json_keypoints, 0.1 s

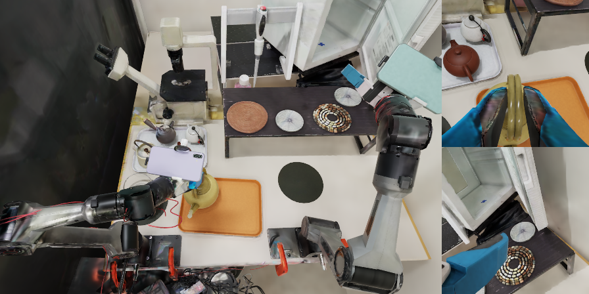R 304 -394 439, 84 -38 -39, -50 -82 -28, 110. L 189 81 173, 62 -33 -72, -32 -94 15, 18. Camera -182 11 905, 54 -2 -84, -5 -100 -1
{"right": {"points": [203.3, -349.1, 486.4, 336.4, -340.9, 457.3, 271.3, -447.9, 421.0]}, "left": {"points": [115.3, 120.4, 259.3, 183.1, 63.4, 176.2, 195.4, 99.1, 170.5]}}

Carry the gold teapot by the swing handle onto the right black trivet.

{"right": {"points": [203.3, -349.0, 486.4, 336.3, -341.0, 457.1, 271.5, -447.5, 421.1]}, "left": {"points": [114.7, 119.3, 265.4, 185.5, 70.8, 180.9, 191.9, 89.5, 177.9]}}
